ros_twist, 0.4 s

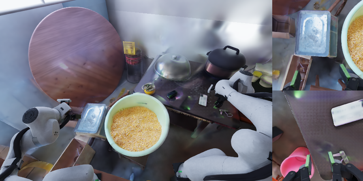R 388 -675 739, 3 2 -100, 76 -66 1, 43. L 347 434 800, 46 -3 -89, 0 -100 3, 87. Camera -107 -1 1517, 69 -3 -73, -8 -100 -3

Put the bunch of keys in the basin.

right_twist: {linear: {x: 0.025, y: -0.127, z: -0.055}, angular: {x: -0.23, y: 0.17, z: 0.52}}
right_gripper: {position: 0.042}
left_twist: {linear: {x: 0.000, y: 0.000, z: 0.000}, angular: {x: 0.00, y: 0.00, z: 0.00}}
left_gripper: {position: 0.087}
